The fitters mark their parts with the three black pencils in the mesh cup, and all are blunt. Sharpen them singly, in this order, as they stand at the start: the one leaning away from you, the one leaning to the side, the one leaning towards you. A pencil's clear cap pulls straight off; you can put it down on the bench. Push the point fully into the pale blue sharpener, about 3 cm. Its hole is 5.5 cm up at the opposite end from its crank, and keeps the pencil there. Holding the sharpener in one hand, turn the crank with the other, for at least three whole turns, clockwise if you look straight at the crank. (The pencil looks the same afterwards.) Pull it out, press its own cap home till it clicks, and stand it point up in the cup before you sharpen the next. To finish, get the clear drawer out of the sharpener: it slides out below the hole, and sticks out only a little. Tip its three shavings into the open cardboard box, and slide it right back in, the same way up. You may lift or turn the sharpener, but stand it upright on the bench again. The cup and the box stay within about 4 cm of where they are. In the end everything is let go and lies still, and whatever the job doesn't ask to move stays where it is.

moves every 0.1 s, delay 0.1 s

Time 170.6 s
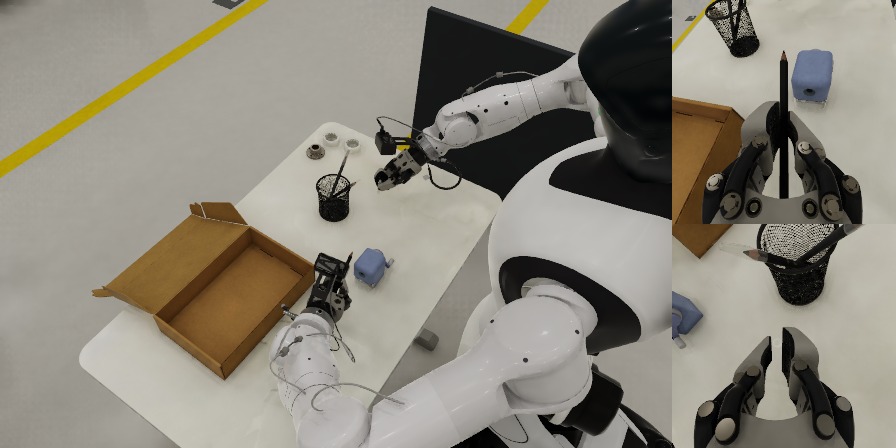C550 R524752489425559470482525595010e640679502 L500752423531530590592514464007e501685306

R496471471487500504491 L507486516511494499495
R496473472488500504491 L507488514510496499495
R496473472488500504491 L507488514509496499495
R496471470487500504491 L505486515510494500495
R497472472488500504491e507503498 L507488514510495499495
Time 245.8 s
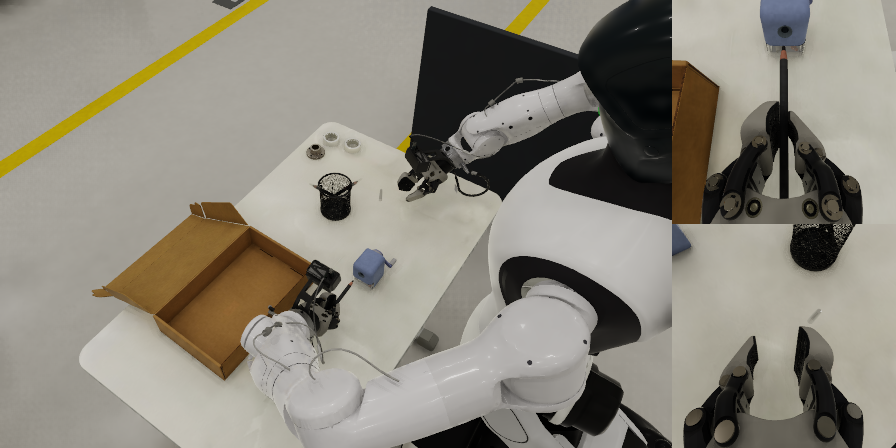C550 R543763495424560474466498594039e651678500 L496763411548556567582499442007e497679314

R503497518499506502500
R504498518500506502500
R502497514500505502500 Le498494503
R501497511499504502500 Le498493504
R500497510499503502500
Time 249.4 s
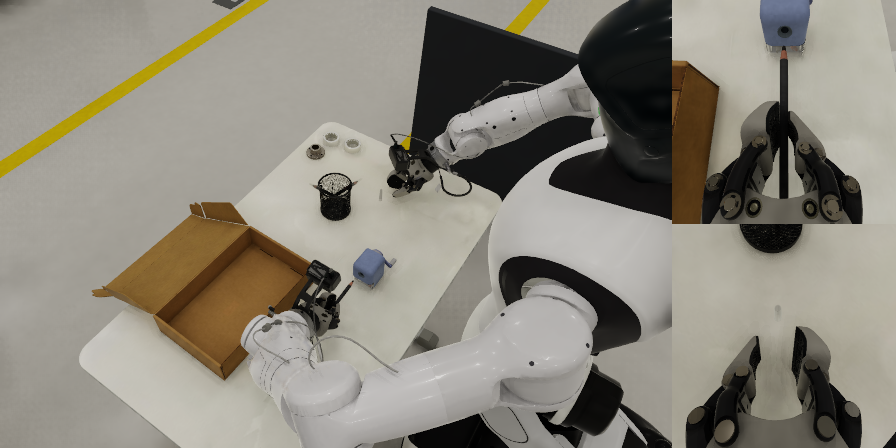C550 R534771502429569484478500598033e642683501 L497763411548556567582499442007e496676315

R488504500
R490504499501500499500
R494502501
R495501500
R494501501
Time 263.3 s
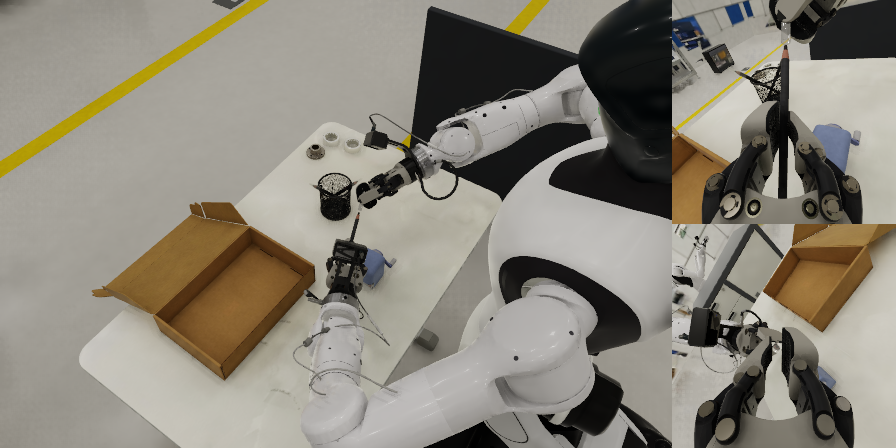C550 R510722451415522452478568570010e636687500 L504740437514498599597522487007e501691313

R497507491
R497507492
R497507493
R498505496
R498504497
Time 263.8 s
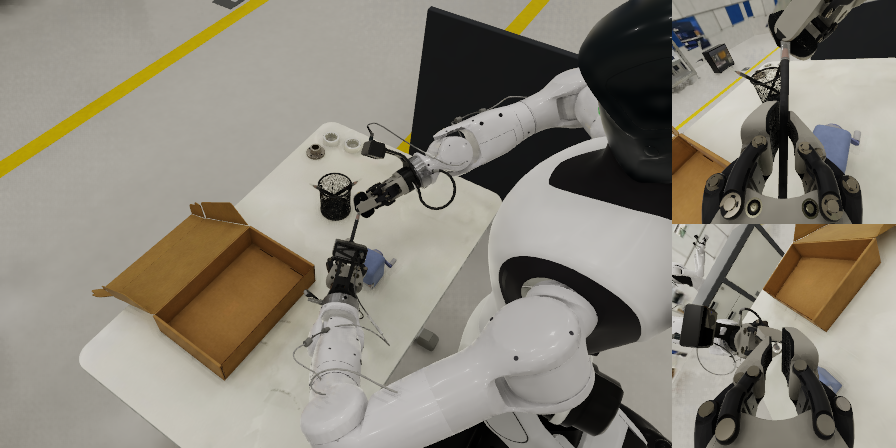C550 R509725447415522452478568570010e633690500 L504740437514498599597522487007e501691313

R498504496
R498505495
R498506495
R499505495
R500503496 L502498501
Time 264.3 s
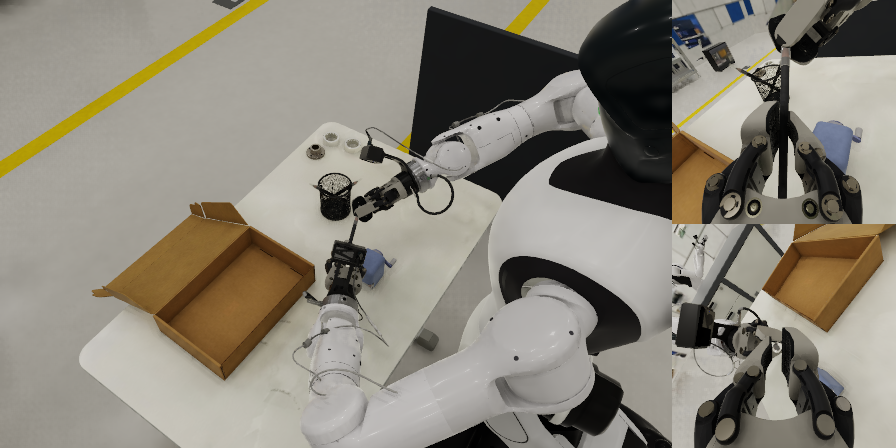C550 R508727446415522453479567571010e633691499 L503741436513499599597522487007e501691313

R501502497 L503497502
R501502497 L503497502
R501502497 L503497502
R501501497 L503497502
R501501497 L503497502
R501501497 L503496502
R501501497 L503496502
R501501497 L503497502
R501501498 L502496502
R500501498 L503496502
R500501498 L503496502
R501501498 L503496502
R503493505 L503496502
R506485513 L502496502
R508479519 L501496501
R507478521 L499498500
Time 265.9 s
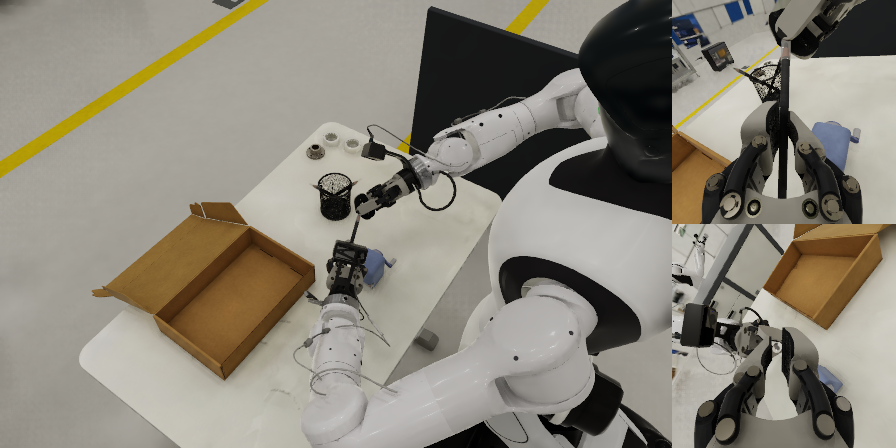C550 R510724449415523452479568570010e635689500 L504741437514499599597522487007e501691313

R511485517 L499498500
R513492513500501500492 L499498500
R513497510 L499498500
R510497509
R507497508500500500492
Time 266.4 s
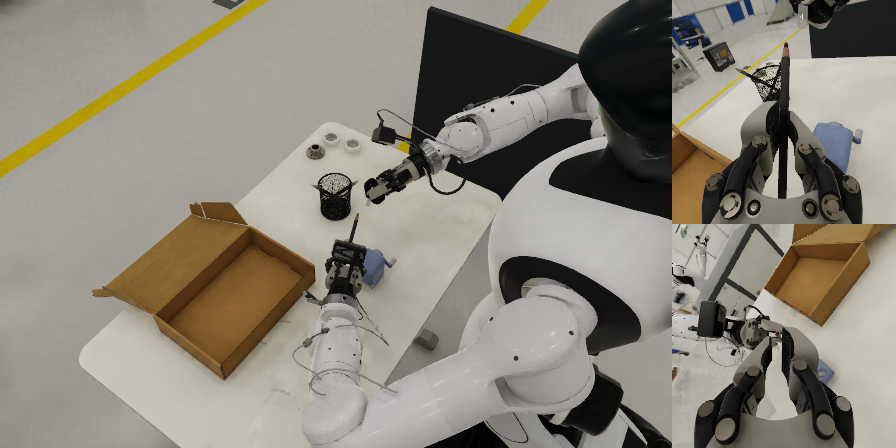C550 R516720454415523452479568570010e641684501 L504740437514499599597522487007e501691313

R505499505
R503501503
R503503502
R504503501
R504502502
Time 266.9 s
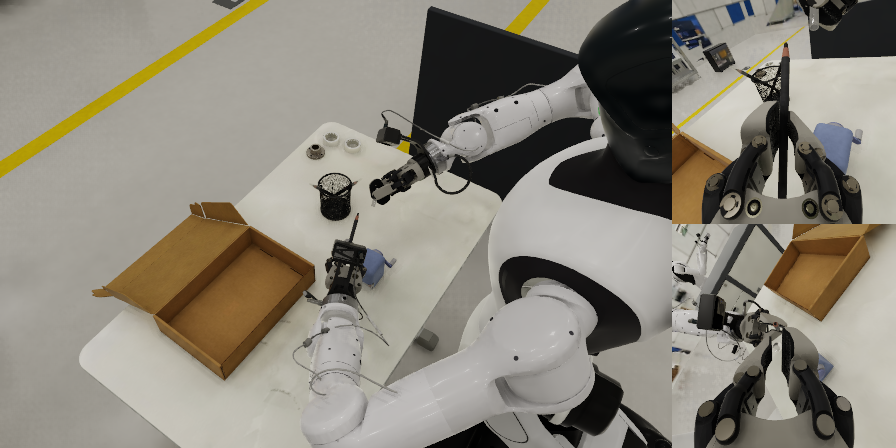C550 R518722454416523451479569569010e643683501 L504740437514499599597522487007e501691313

R502500502
R500499503
R499498503
R499497504
R498497504
R498497504
R499498504
R499498504
R498497504
R498498504
R498498504
R499498504
R499498504
R498498504
R491493504502502501492
R483488505504503501492
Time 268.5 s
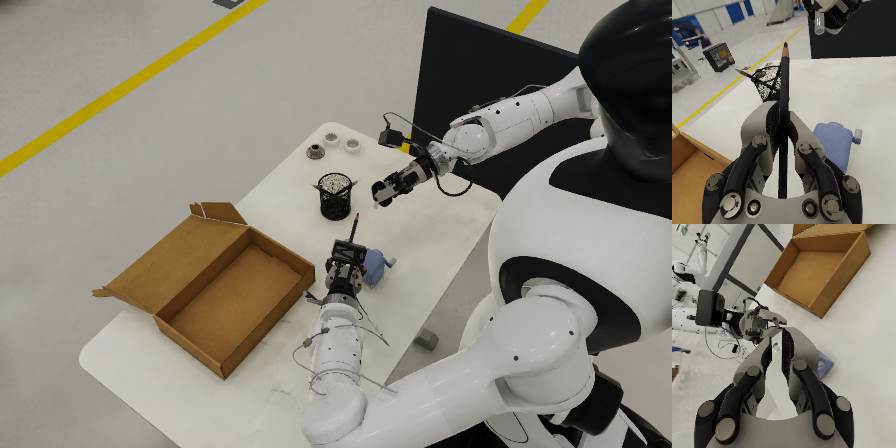C550 R518723454416524452479569570010e643684501 L504740437514499599597522487007e501691313

R480484504505503502492
R480484505505503502492
R486491502504502502492
R491496501502502502492
R493500502
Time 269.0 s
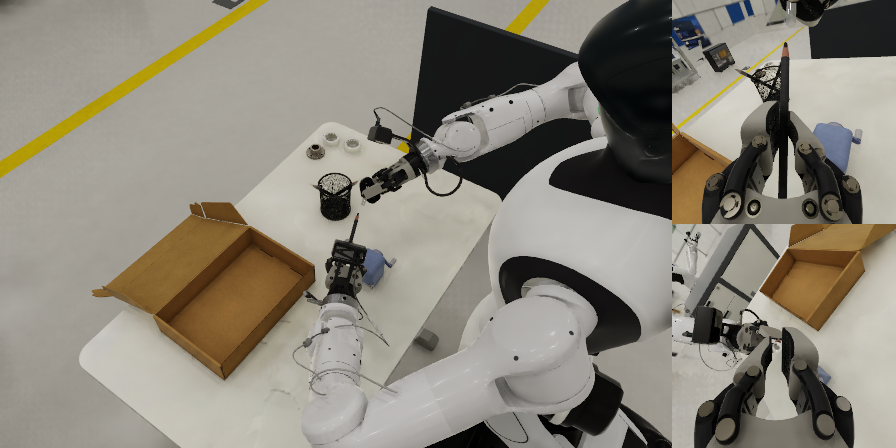C550 R511719453414525455480564574010e639685501 L504740437514499599597522487007e501691313

R496500503
R497500506
R498500507
R498500507
R498500507
R498500507
R498500507
R498500506
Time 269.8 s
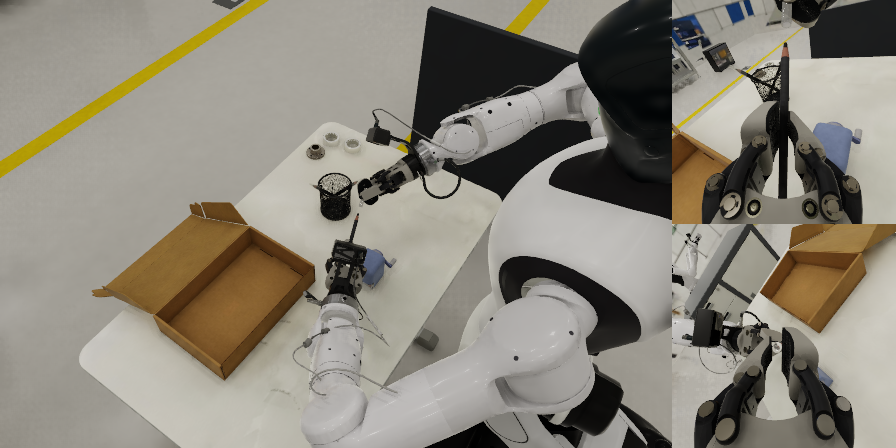C550 R511719452414525456480564574010e638685501 L504740437514499599597522487007e501691313

R499500505
R499499503
R500499502
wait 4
R499500500
R499500499
R499503497
R498505495
